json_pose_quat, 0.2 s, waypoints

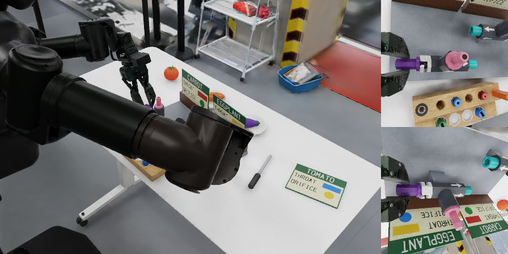R 500 -216 75, 66 46 -59, 70 -9 71, 20. L 458 88 77, 5 -38 -92, -99 12 -11, 20. Camera -183 -805 890, 53 56 -64, 73 -69 1
{"right": {"position": [0.500, -0.216, 0.075], "rotation": [0.107, 0.595, 0.665, 0.439], "gripper": 0.020}, "left": {"position": [0.458, 0.088, 0.077], "rotation": [0.108, 0.642, -0.741, 0.166], "gripper": 0.020}}

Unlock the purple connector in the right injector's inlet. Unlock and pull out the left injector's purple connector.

{"right": {"rotation": [0.107, 0.594, 0.666, 0.439], "gripper": 0.000}, "left": {"position": [0.459, 0.089, 0.077], "rotation": [0.203, 0.662, -0.720, 0.052], "gripper": 0.000}}
